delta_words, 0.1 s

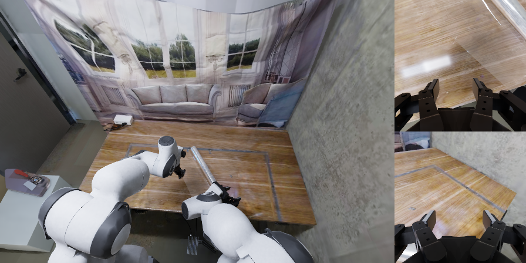R 211 962 399, 77 48 43, 57 -20 -80, 72. L -111 970 510, 5 100 2, 93 -4 -37, 50. Camera 1145, 1 75 66, 100 -2 0

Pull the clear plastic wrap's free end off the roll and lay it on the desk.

R right 2 down 30 near 7 tipnear 4 ccw 11 tipright 1 close 1 L right 24 down 32 away 20 tipnear 1 ccw 10 close 1
